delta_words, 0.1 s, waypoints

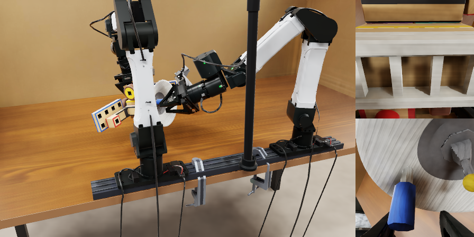R -38 364 924, -88 46 13, 45 69 56, 39. L -138 362 1012, 25 96 -10, 83 -26 -49, 63. Camera 517, 0 40 92, 100 1 0

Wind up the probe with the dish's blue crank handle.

R right 14 up 4 near 2 tipaway 0 open 1 L left 13 down 9 away 6 tipnear 1 ccw 1 tipleft 4 close 40
